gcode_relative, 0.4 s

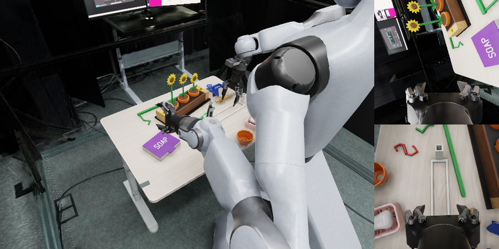R 457 -120 75, -2 26 -97, 100 10 0, 77. L 387 328 250, 93 9 -35, -36 26 -90, 77. Camera -252 611 825, 62 -41 -67, -56 -83 -1

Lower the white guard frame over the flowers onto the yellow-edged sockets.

T1 G91 G1 X0.7 Y1.5 Z-9.1 A0.0 B-0.2 C0.0 S78.4
T2 G91 G1 X0.9 Y0.0 Z1.2 A0.1 B-0.2 C-0.1 S78.1
